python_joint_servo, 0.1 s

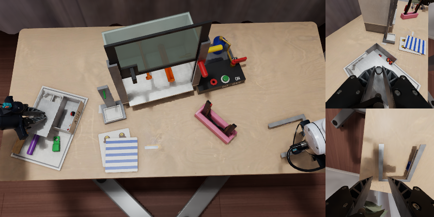R joints -37 -6 13 -101 -21 10 69, 330 -464 77, 6 -25 -96, 97 23 0, 36. L joints -9 -36 66 -53 -84 -21 -57, 471 379 97, 29 -58 -76, -90 -44 0, 17. Camera 174 7 990, 32 -2 -95, -5 -100 0
right.servo_j([-0.647, -0.110, 0.228, -1.760, -0.362, 0.178, 1.205])
right.gripper.move(0.036)
left.servo_j([-0.159, -0.634, 1.151, -0.930, -1.464, -0.365, -0.987])
left.gripper.move(0.017)

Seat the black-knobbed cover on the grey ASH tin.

left.servo_j([-0.161, -0.644, 1.148, -0.944, -1.464, -0.357, -0.969])
left.gripper.move(0.000)
